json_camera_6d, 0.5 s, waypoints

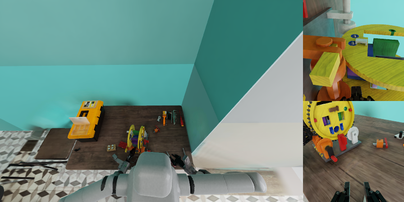R 175 482 991, -70 -29 66, 70 -48 53, 26. L -149 431 1055, 39 -62 68, -3 -75 -66, 0. Camera 1192, -1 -64 -77
{"right": {"position": [0.175, 0.482, 0.991], "rotation": [-0.162, -0.829, -0.536, 0.699, -0.480, 0.531], "gripper": 0.026}, "left": {"position": [-0.149, 0.431, 1.055], "rotation": [-0.920, -0.235, 0.313, -0.035, -0.747, -0.664], "gripper": 0.000}}

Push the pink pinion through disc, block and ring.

{"right": {"position": [0.228, 0.596, 1.000], "rotation": [-0.226, -0.898, -0.379, 0.883, -0.353, 0.309], "gripper": 0.025}, "left": {"position": [-0.149, 0.432, 1.055], "rotation": [-0.920, -0.236, 0.312, -0.033, -0.747, -0.664], "gripper": 0.000}}
